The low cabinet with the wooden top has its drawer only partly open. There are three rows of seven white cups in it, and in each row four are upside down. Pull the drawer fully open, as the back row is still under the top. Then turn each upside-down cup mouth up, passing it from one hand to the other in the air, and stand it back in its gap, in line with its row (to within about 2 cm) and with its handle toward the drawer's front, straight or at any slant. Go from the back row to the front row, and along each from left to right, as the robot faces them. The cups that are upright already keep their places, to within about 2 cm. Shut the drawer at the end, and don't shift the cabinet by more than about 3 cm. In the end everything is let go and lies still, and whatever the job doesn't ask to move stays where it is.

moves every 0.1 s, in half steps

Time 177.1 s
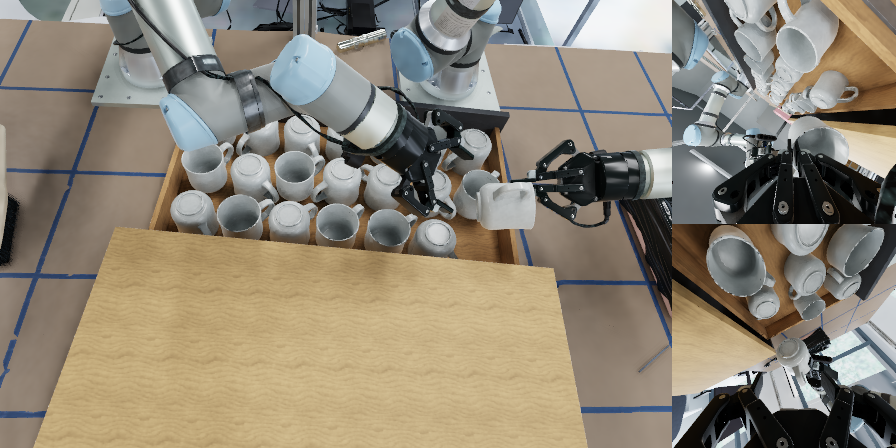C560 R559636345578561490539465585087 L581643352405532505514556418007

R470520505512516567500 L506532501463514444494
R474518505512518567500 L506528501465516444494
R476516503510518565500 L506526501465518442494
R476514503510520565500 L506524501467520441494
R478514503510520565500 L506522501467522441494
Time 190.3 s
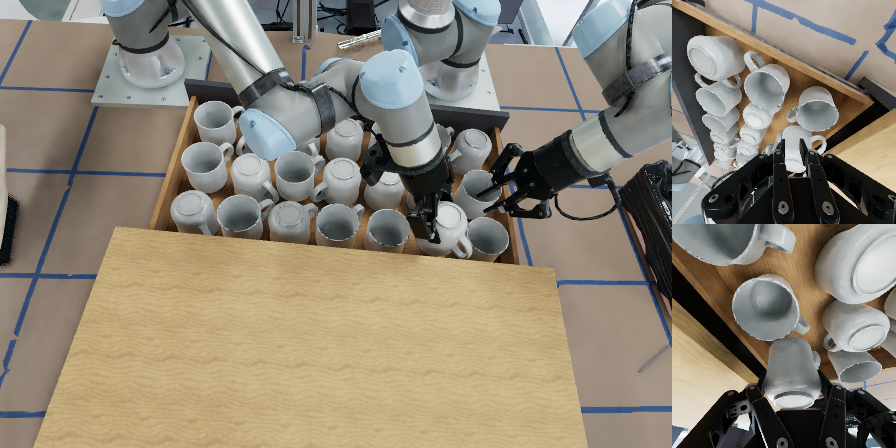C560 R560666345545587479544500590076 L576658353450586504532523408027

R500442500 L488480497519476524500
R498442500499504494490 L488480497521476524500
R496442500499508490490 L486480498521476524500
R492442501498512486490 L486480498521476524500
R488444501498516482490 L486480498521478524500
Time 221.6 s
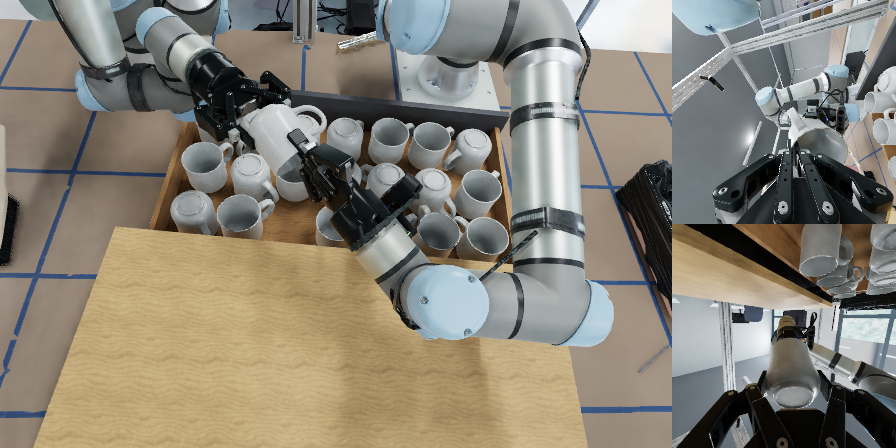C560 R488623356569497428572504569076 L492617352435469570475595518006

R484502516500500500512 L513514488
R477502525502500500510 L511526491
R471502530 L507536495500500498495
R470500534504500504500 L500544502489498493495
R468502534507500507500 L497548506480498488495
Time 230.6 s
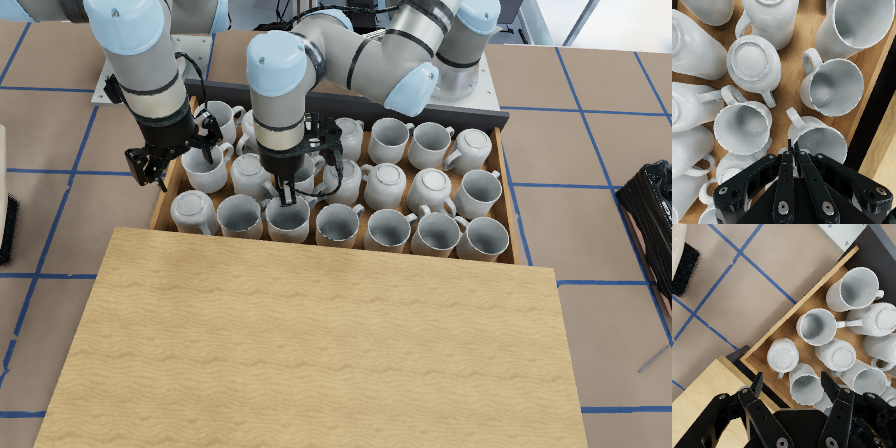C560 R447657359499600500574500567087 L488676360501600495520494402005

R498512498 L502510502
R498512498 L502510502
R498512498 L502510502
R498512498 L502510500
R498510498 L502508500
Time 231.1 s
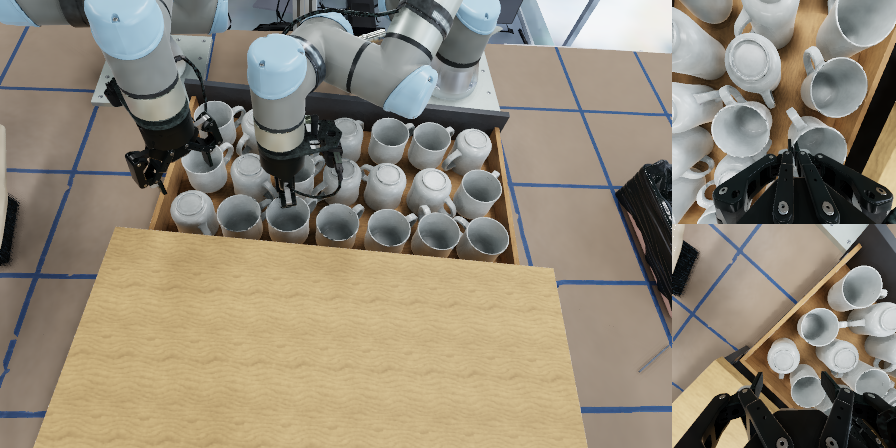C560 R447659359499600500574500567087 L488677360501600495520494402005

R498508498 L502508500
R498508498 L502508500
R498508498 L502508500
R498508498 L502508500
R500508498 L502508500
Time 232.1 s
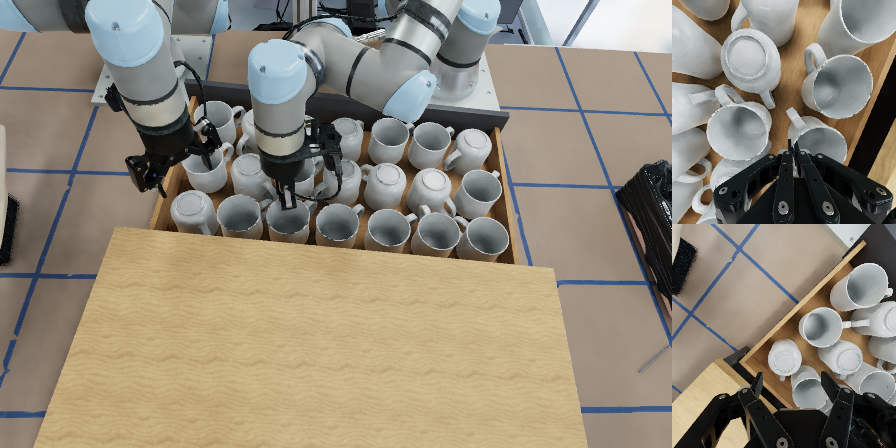C560 R446661358499600500574500567087 L489679360501600495520494402005

R498508498 L500504500
R498506498 L500502500
R500506500
hold
hold
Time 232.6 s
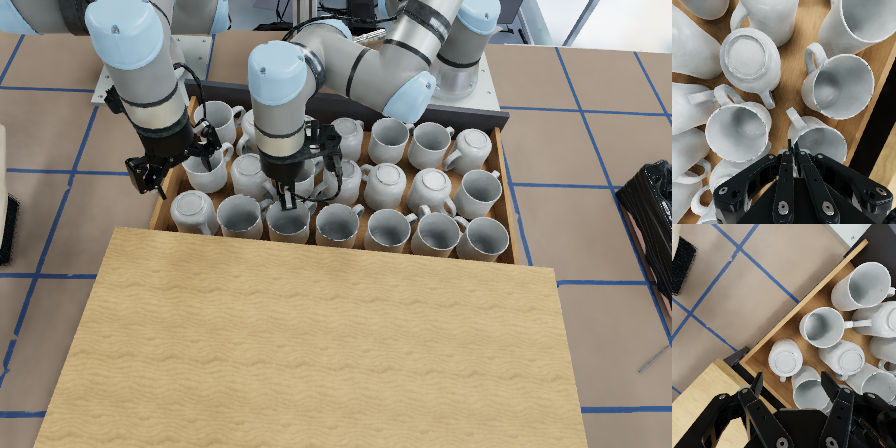C560 R446661358499600500574500567087 L489680360501600495520495402005

hold
hold
R500512498 L500498502500500500514
R498522496 L500498502500500500513
R495534495 L500498502500500500513
R493540493 L500496500500500500513
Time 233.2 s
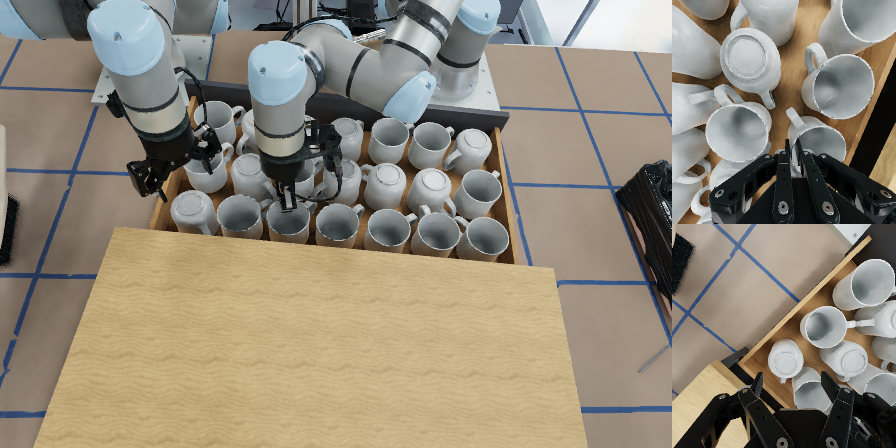C560 R446664358500600500574500567087 L489680360501600495520495402016

R493544491 L500486500500500500505
R493546491 L500478500
R493546493 L500470500
R495548495 L500466498
R496548496 L498464498
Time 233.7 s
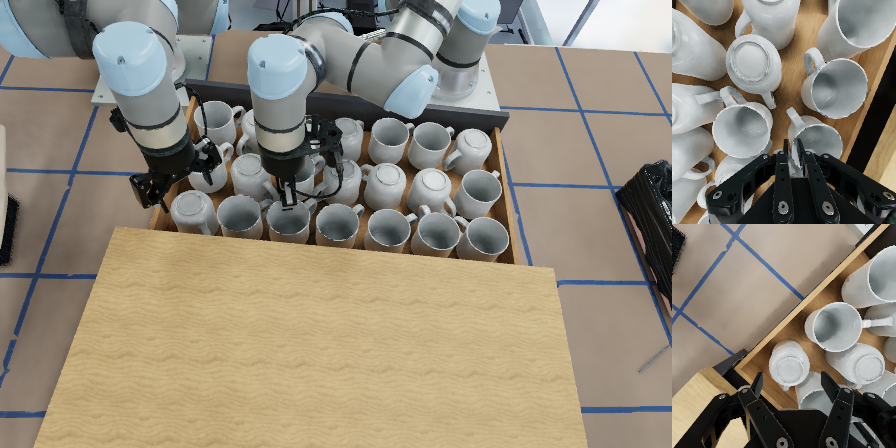C560 R445670357500600500574500567087 L489677360502600495520495402018

R498548498 L498462498
R498548498 L496462496
R498548498 L494462497
R498548500 L492462497
R498546500 L488462497498502504500
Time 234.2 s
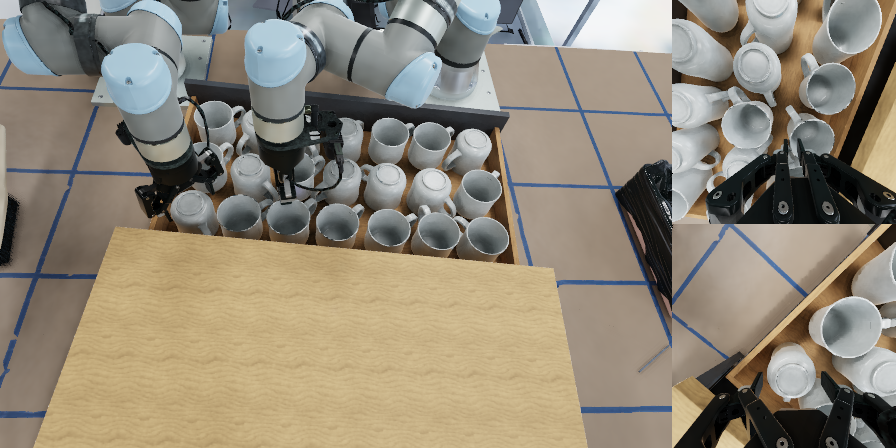C560 R445678356500600500574500567087 L488671360502600495520495402018

R500540500 L485464496497506508508
R500536500 L481464496496510515508
R500526500 L479466494494514521508
R500518500 L479466494493516523508
R500510500 L479470494491516525500
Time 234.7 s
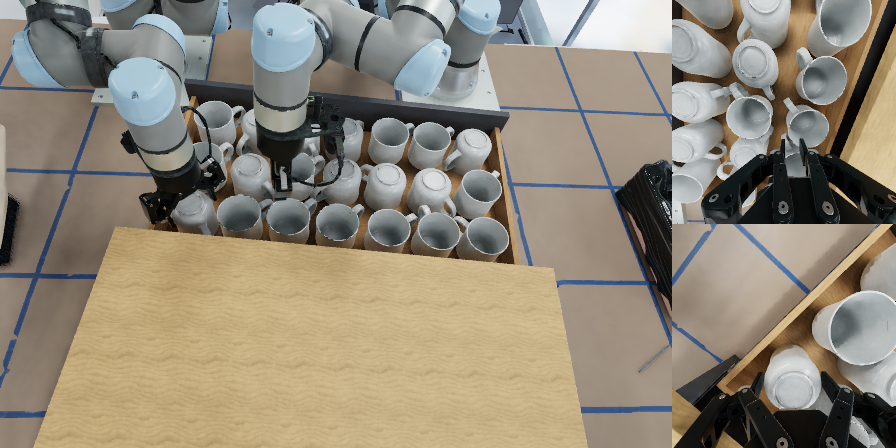C560 R445683357500600500574500567087 L486666360494600493515494401026

R500502500 L477470495491518527500
R500498500500500500460 L475470495489518527500
R500496500500500500460 L475470495489518527500
R500494500500500500460 L475470495489518527500
R500494500 L473470495489518527500
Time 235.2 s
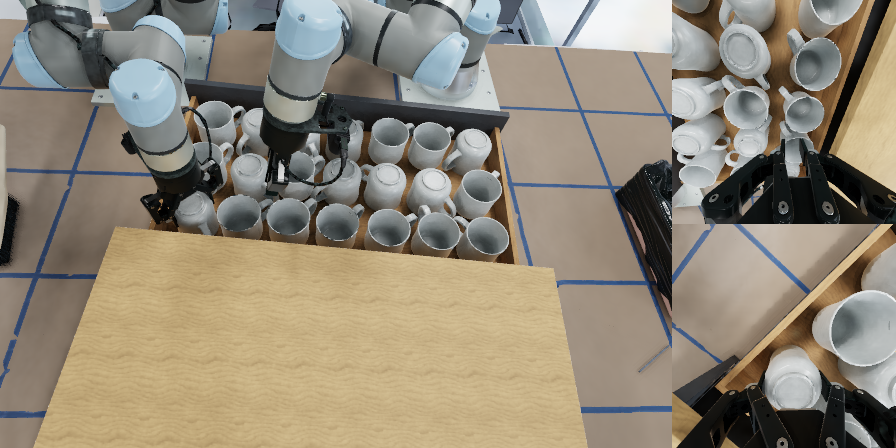C560 R445683357500600500574500567074 L482662359480597489508491401026

R500482498500500500460 L473472495489518527500
R500470498500500500460 L473472495487518528500
R500458496498500500460 L473472495487516526500
R500452496 L473470495485516526500
R500448498 L473470495485516526500
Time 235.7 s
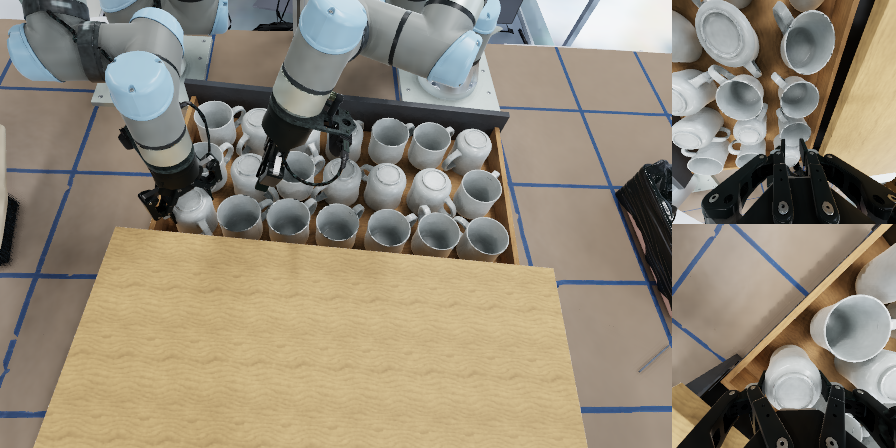C560 R445680357500600501574500567074 L478658359465592485500484401026

R500446498 L473470495485516526500
R500446498 L473470495485516526500
R500446498 L473470495485516526500
R500446498 L475472495485516526500
R500446498 L475472495483516526500
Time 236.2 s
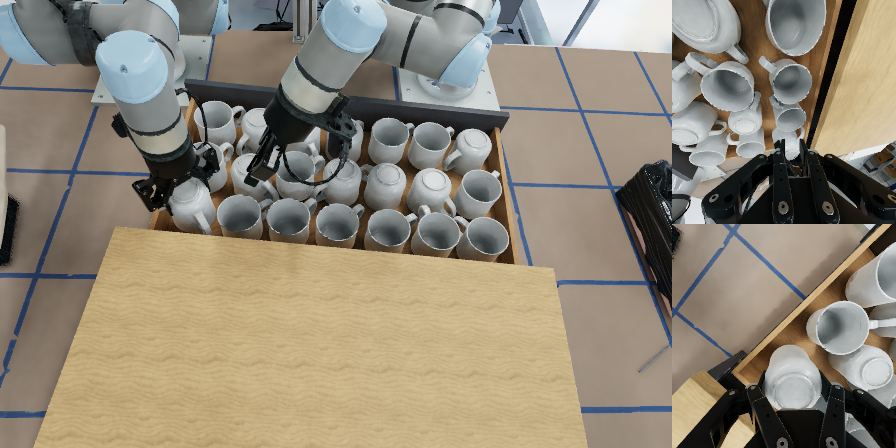C560 R445672357500600500574500567074 L474653358451585482494476403026

R500446498 L475472495483516526500
R500446498 L473470495483516526500
R500446498 L473470495483516526500
R500446498 L473470495483516526500
R500446498 L475472495481514526500
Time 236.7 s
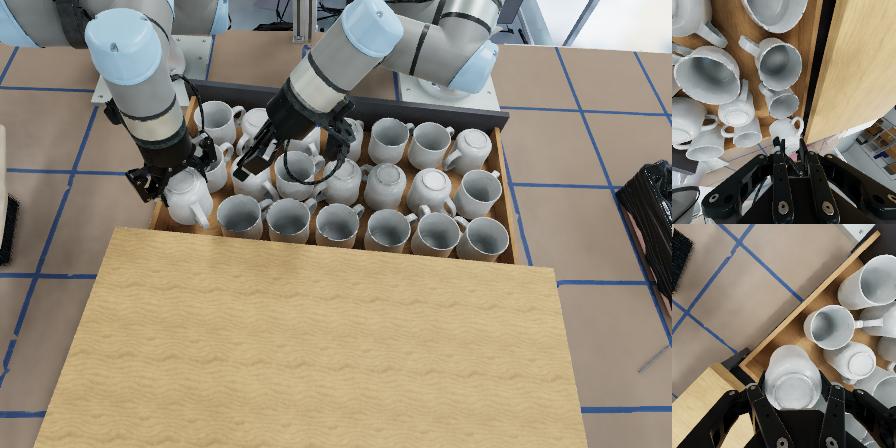C560 R445665357500600500574500567074 L470649357438576479490467406026

R498446498500502496490 L475472495481514524500
R496446498501504494490 L475474495481514524500
R494448499504510485490 L475472495481514524500
R492448497507514477490 L475474497481512524500
R492452497510520469490 L475472497481512524500
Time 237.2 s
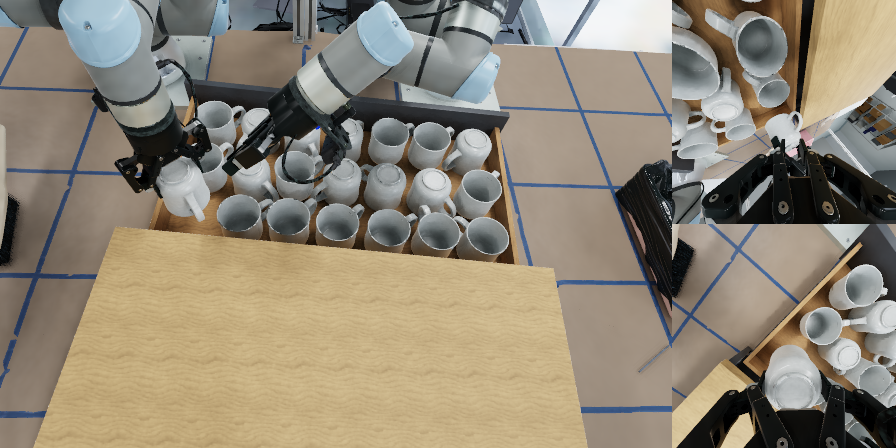C560 R444658357505600502576495564074 L466644356428565477489456411026

R490454497512524462490 L475474497481512524500
R490456497515526458490 L475474497481512524500
R490458497515528458490 L475474497479512525500
R492460497519528455490 L477476497479510525500
R492462499519530455490 L477476497479510525500
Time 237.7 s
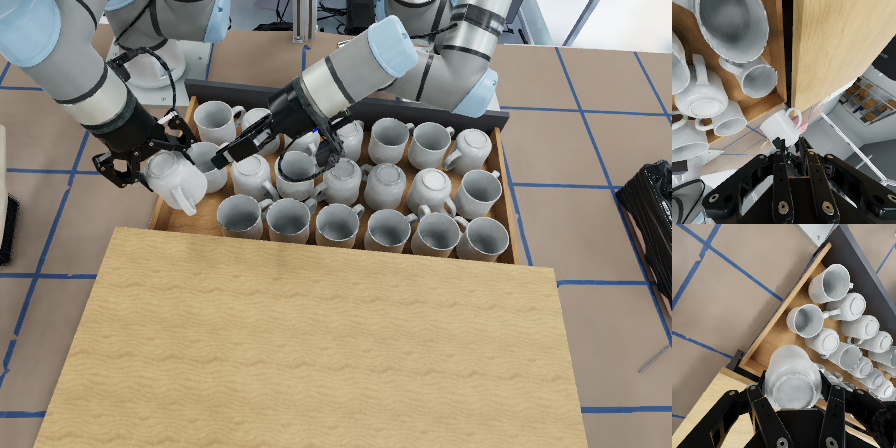C560 R443652357526596508581473552074 L462640356419553475490445417026

R492466499521530455490 L479478496479510525500
R494468499523528457490 L481480496479510525500
R494470497525528457490 L484482498479510525500
R494472497525526457490 L486484498479508525500
R494474497527526457490 L486484498479508525500
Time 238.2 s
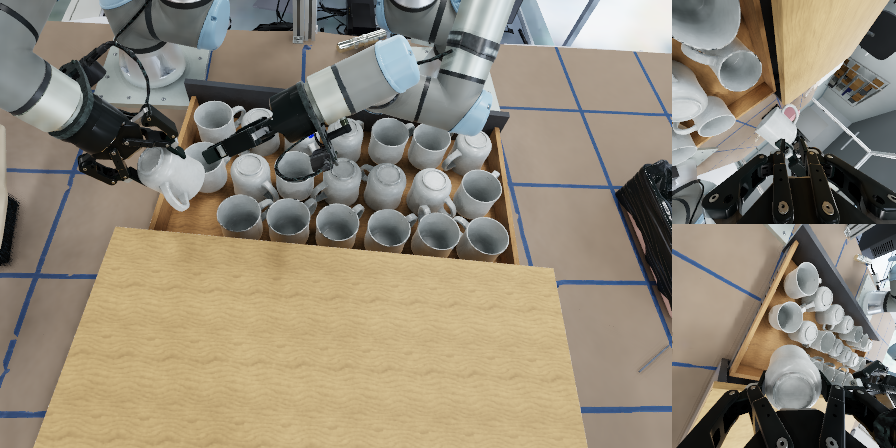C560 R442648357549586514579449536074 L459637355412539474494435424026

R496476496529526458490 L488486497477508525500
R496476498529524458490 L488486499477508525500
R496478498531524458490 L488486497477506525500
R496478498531522458490 L490488499477506525500
R496480498534522460490 L490488499477506525500
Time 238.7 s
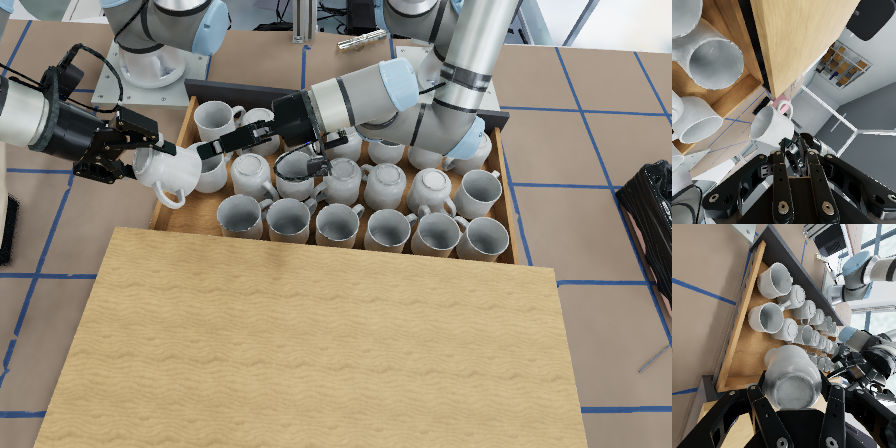C560 R441645357569570519568429516074 L458634355407524474500426433026

R496480496534520460490 L492490499478504523500
R496482496536520460490 L492490499478504521500
R498482496536518460490 L494492499484504516500
R498484496538516459490 L494494499487502512500
R498484498538516459490 L494494499493502509500
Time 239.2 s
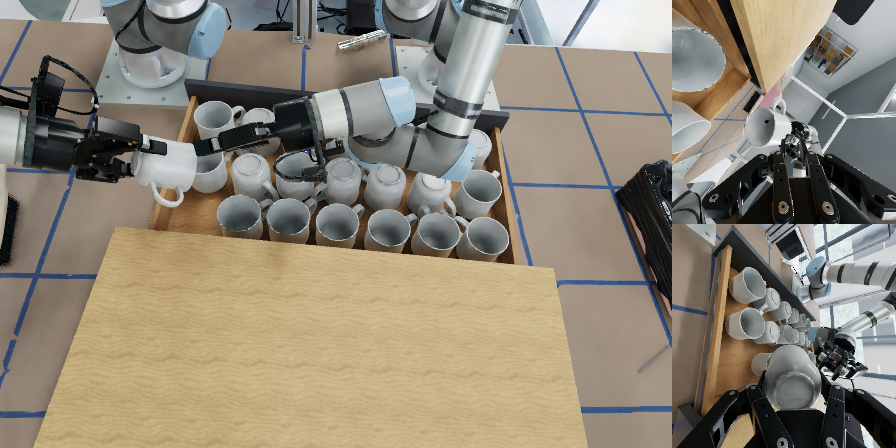C560 R441643357583550523552415496074 L456633355404512474507420440026

R496484498540514459490 L494494499496500504500
R496484498540512461490 L494494499
R496484498540512461490 L494494499
R496484496540510461490 L494494497
R496484496540508461490 L494494497
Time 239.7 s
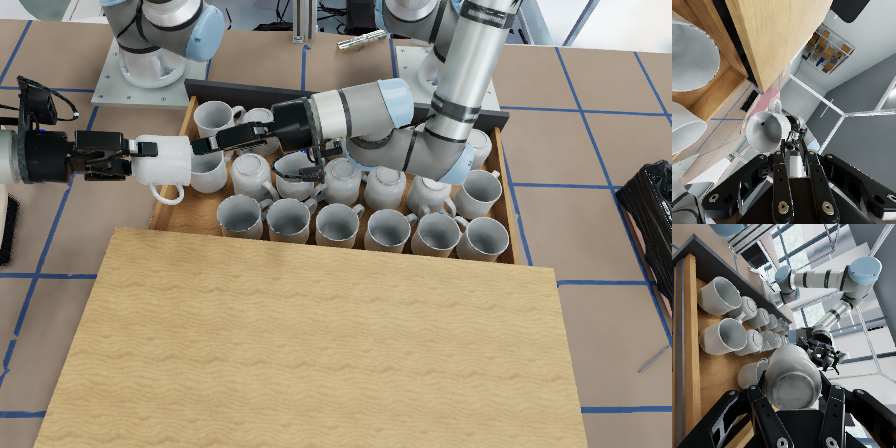C560 R441641357593526526533409474074 L456632355404510474508419441026

R496486496542506461490 L494494499
R496486496542504461490 L492492499
R496486496542504461490 L492492499
R496484496540502463490 L492492499
R496486496533502468490 L494492499
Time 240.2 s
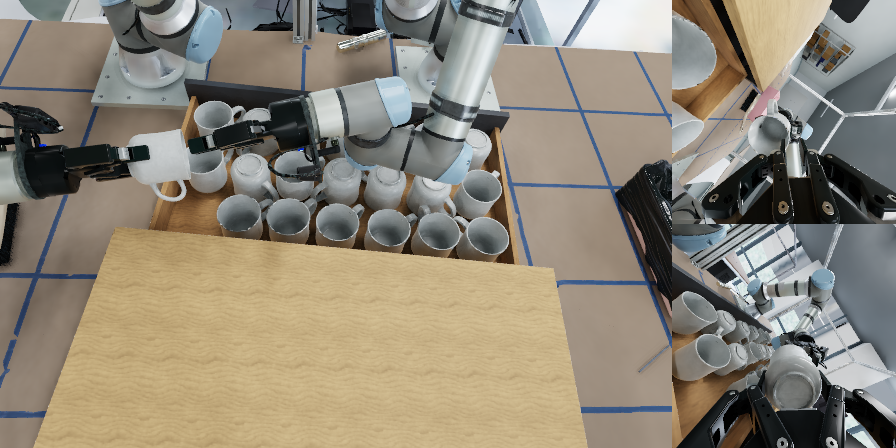C560 R440639357596501527514412454074 L455631355404510474508420441026

R494486497527500475490 L494492499
R496490498518500484490 L496494498
R496492498511500491490 L496494498
R498494500505500495490 L498496498
R498496500
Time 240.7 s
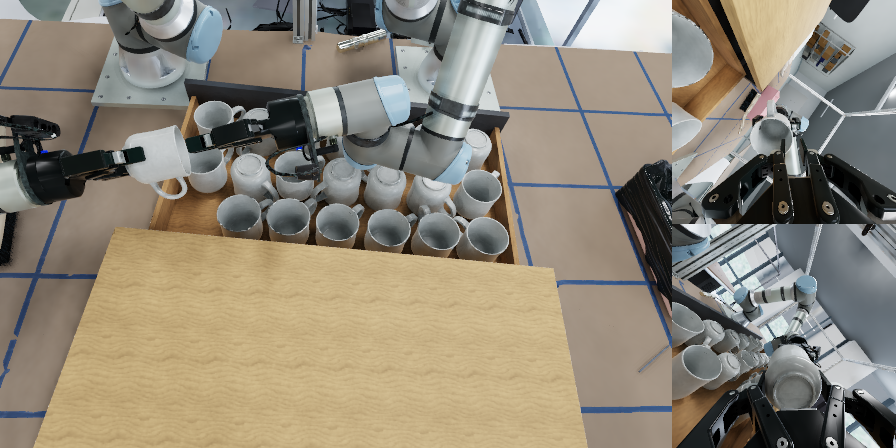C560 R440638356596491526506416446074 L454630355404510474508420441026

hold
hold
hold
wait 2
L490502497500504500500
L479504492
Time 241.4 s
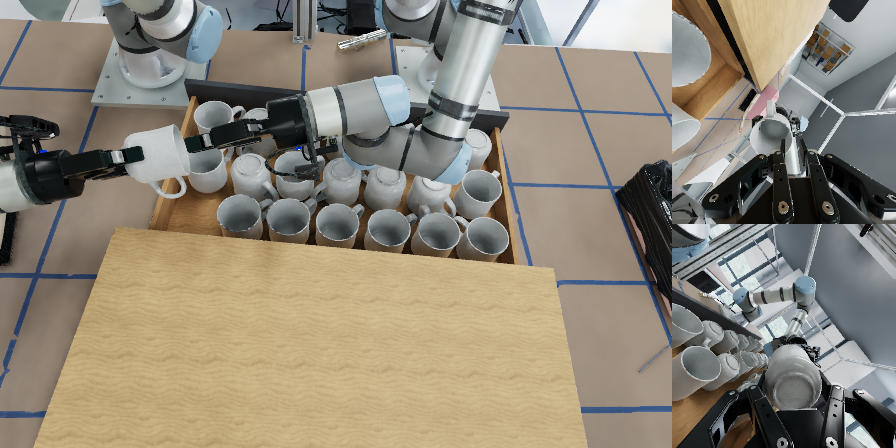C560 R440638356596490526506416446074 L454630354404510474508419441026

L469506490
L462510488
L458510487
L456510487
L456510489
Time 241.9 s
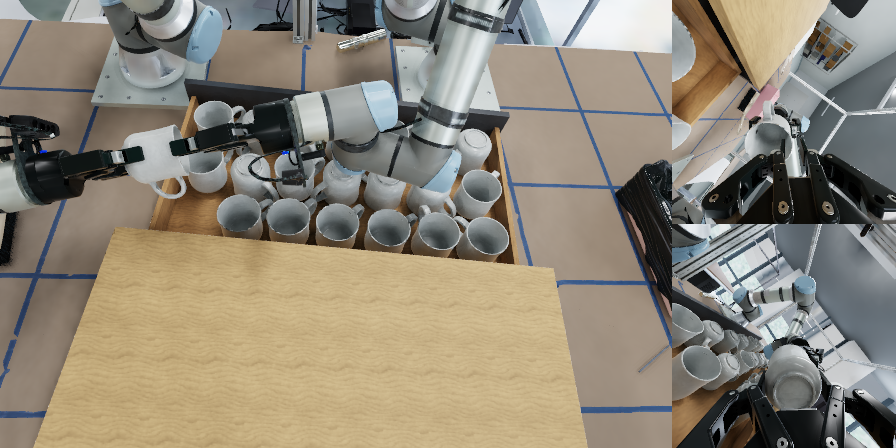C560 R440638356596490526506416446074 L448630353404510475507419441026

L461508491
L465508492
L475506493
L481506494
L490506497
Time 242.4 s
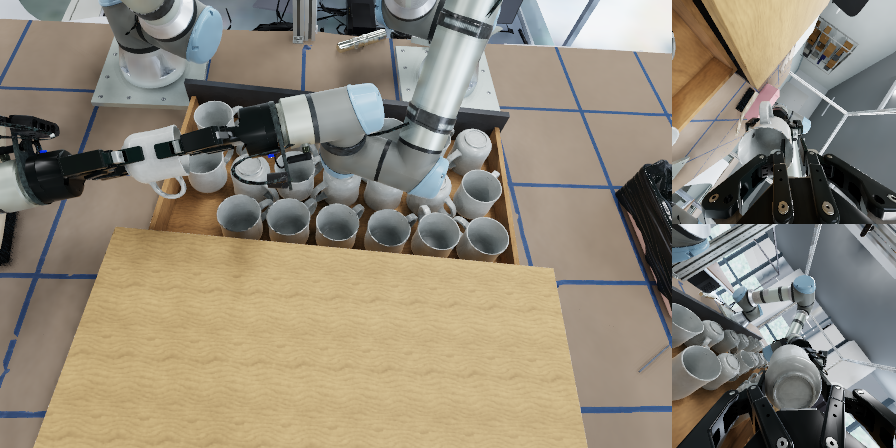C560 R440638356596490526506416446074 L443631351404510475507419441026

L494506499
L498506498502502500474
L498506498502502500474
L498504500502502500474
hold
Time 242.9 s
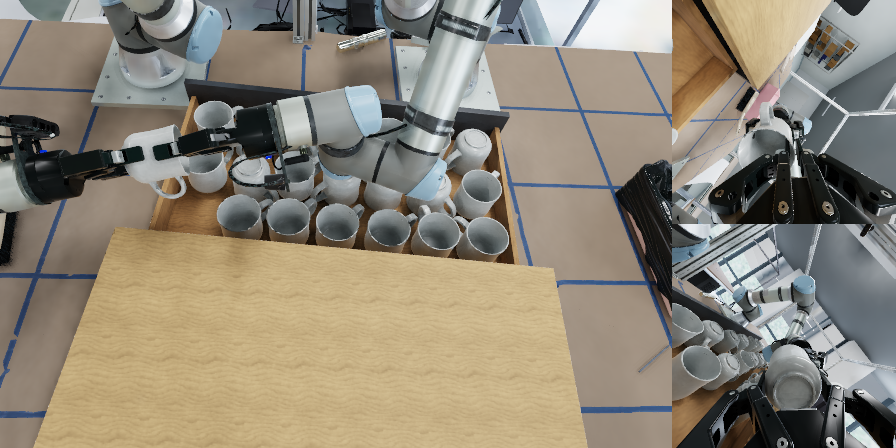C560 R440638356596490526506416446074 L442632351403510476506420441010

L500502500500500500487
L502498498498500500494
R500500500500500500514 L502498498498500500494
R498500500500500500513 L502498498498500500494
R488502497500500500513 L512502501
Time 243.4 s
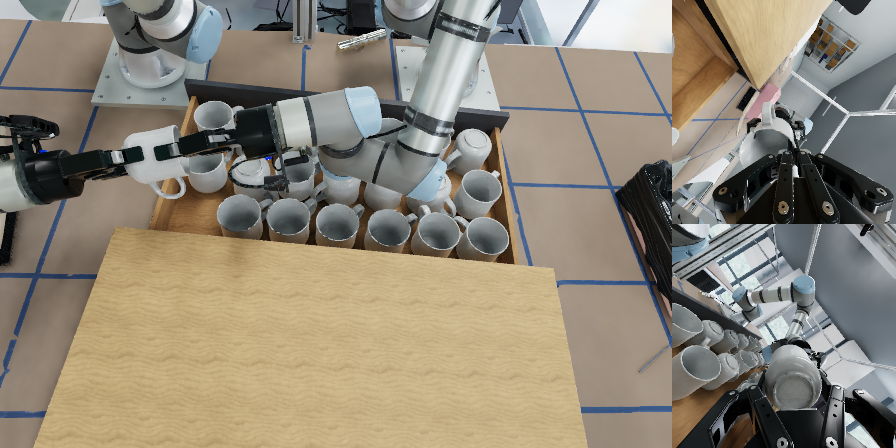C560 R440638356596490526506416446075 L442632351403510476506420441006

R477504495500500500513 L520504502
R467504492500500500512 L524516499502498498495
R458506489 L522526499506498497495
R454506487498500500500 L520534498507498495495
R454508487489500505500 L516538496521496488495
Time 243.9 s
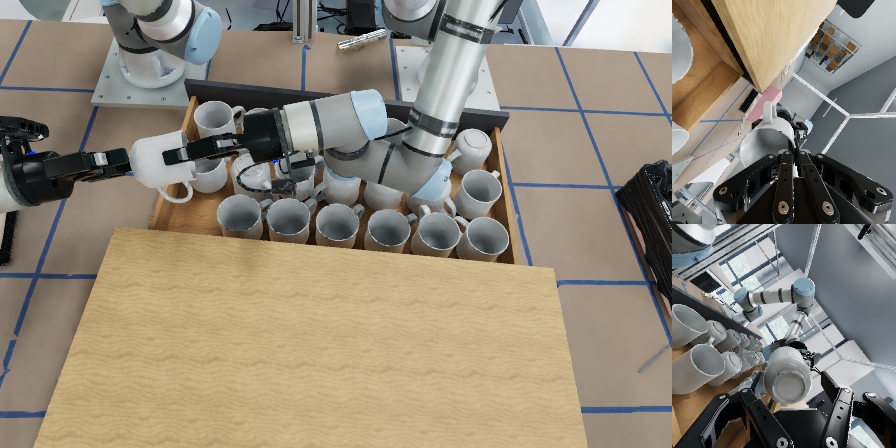C560 R435638355596491526506416446087 L445635351404512476505421439005

R454508487479500509500 L511542495530496482495
R454508489466500516500 L509542493541492475495
R457508491454500521500 L507536493547490470495
R459506493444498525500 L507536495553488468495
R461506494441496527500 L506534497554486465495
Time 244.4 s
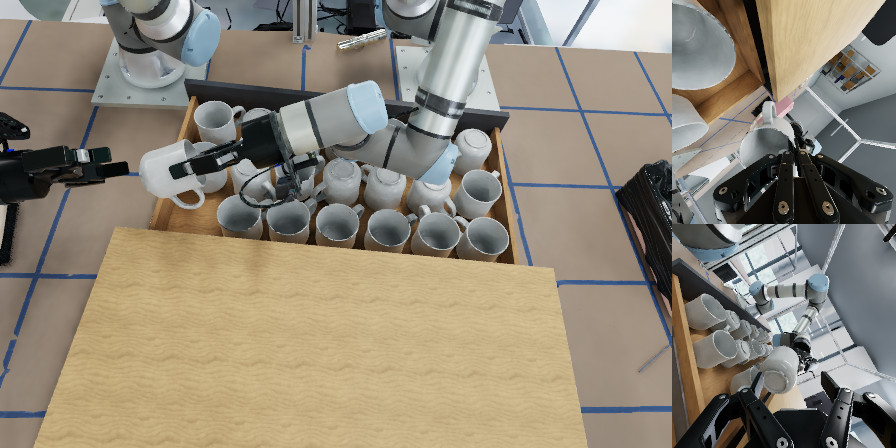C560 R429639354596503526513408462087 L446641350407529477499436424005

R463506496439494529500 L506532499554484463495
R468506498439492529500 L508530499554482463495
R470506498439490529500 L508526499552478464495
R471506497439488529500 L508522499550476464495
R472504499439486529500 L506520499550474462495
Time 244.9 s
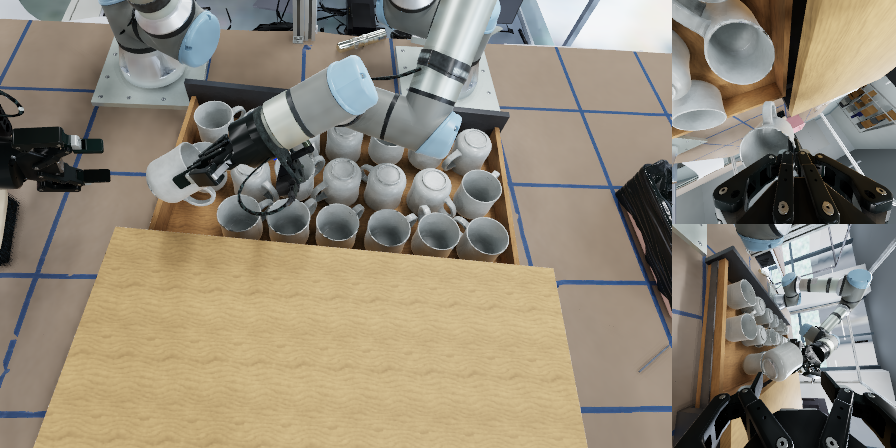C560 R424640354593526526529404493087 L447646349417552479498460408005

R474504499439484529500 L506518499548472462495
R476504499441480529500 L506516499546470462495
R476504499441478529500 L506514501546468462495
R480504498443476531500 L506512501544466461495
R480504500443474531500 L506510501542464461495
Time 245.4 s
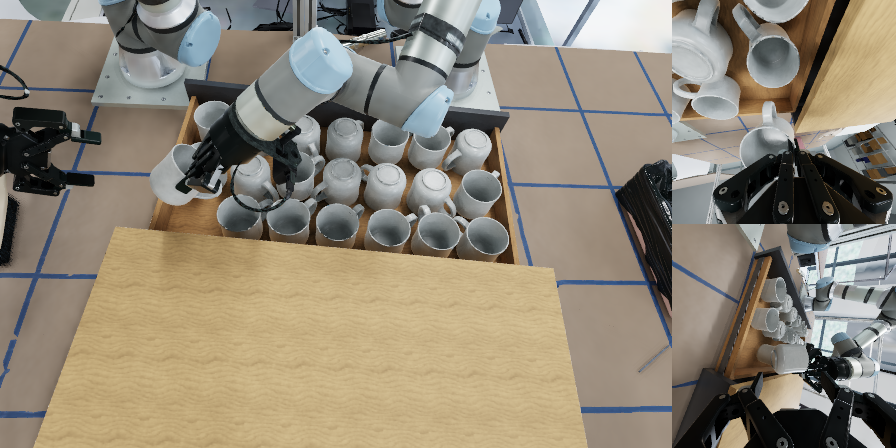C560 R421640354585547523542413525087 L448650349433572483508484401005

R482504500445472531500 L506510499540462461495
R482504500445470533500 L506508499538462459495
R484504498447468532500 L506506499536460460495
R484504498449466532500 L506508499536460460495
R486504498451464532500 L506508501533458458495
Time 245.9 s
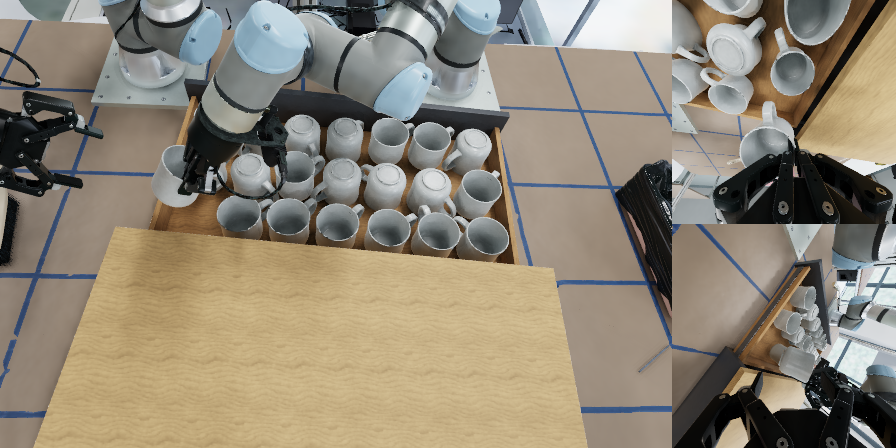C560 R418641354572567520548432555087 L449652349453587488526501403005

R486504498454462534500 L506508501531456458495
R486502500454460534500 L506508501529454456495
R488502499456458535500 L506508501525454457495
R488502499458456535500 L506508499523454455495
R488502497460456535500 L506506499521454457495
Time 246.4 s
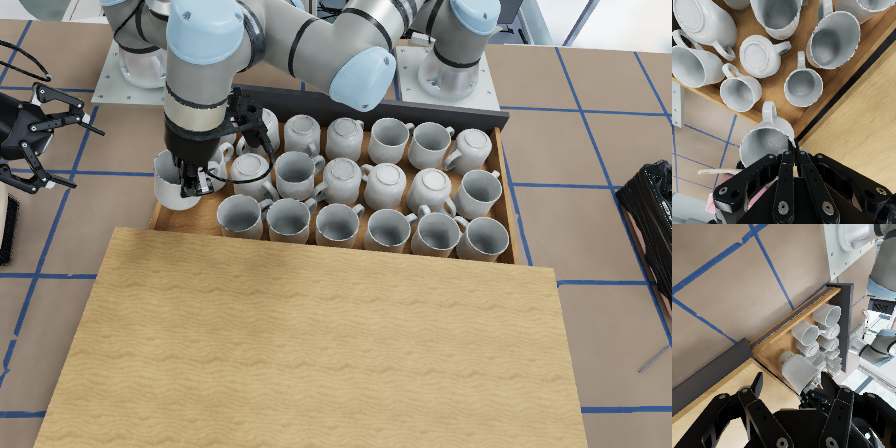C560 R416641354557581516545453576087 L449653349473596494547507412005

R490502497469466528500 L506504499516464466495
R490502497473466525500 L506504499512466468495
R490502497473466527500 L506504499510468469495
R492502499478470523500 L504502500507474473495
R490500499479468525500 L502502500505478477495
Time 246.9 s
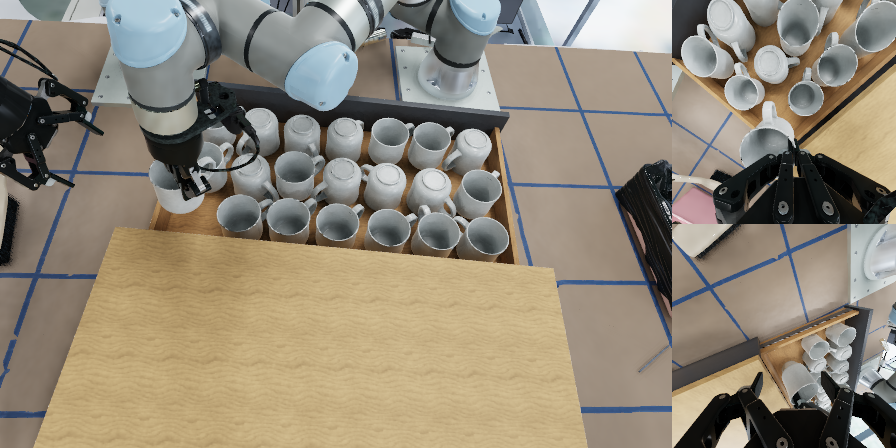C560 R415641354540591511534474590087 L450654348493600499565503424005

R490500499479466527500 L502504500504482481495
R492500499482470522500 L502502500503488488495
R490500499481468524500 L502504500501492492495
R490502499481466526500 L502504498502496496495
R492502499485470524500 L502504498
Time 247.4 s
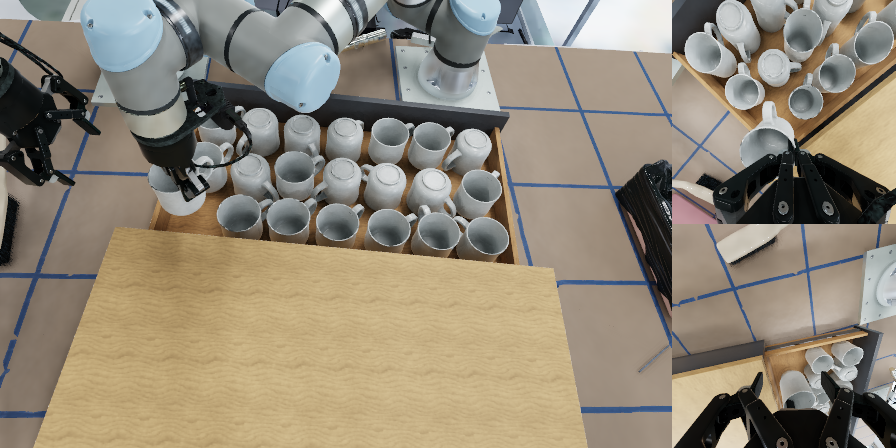C560 R414641354528596508522485596087 L450655349500600500570500428005

R492502499488474520500
R492500499490478517500 L502502498
R492500499493484511500
R494500499495490509500
R496500498496494504500
